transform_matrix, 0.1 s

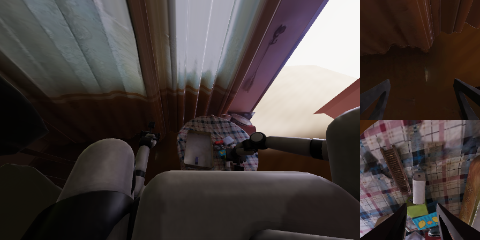R 330 -262 81, 0 0 -100, 21 98 0, 41. L 529 283 78, 71 14 -69, -3 -97 -22, 89. Base. Camera 65 61 722, 70 0 -72, 0 -100 0
right matrix: -0.978 0.209 0.000 0.330 0.209 0.978 -0.002 -0.262 0.000 -0.002 -1.000 0.081; gripper: 0.041
left matrix: 0.702 -0.026 0.712 0.529 -0.177 -0.974 0.139 0.283 0.690 -0.223 -0.689 0.078; gripper: 0.089
base: 0.000 0.000 0.000

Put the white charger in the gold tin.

right matrix: -0.978 0.211 0.000 0.330 0.211 0.978 -0.003 -0.264 -0.001 -0.003 -1.000 0.080
left matrix: 0.702 -0.026 0.712 0.529 -0.176 -0.975 0.138 0.283 0.690 -0.222 -0.689 0.078; gripper: 0.090
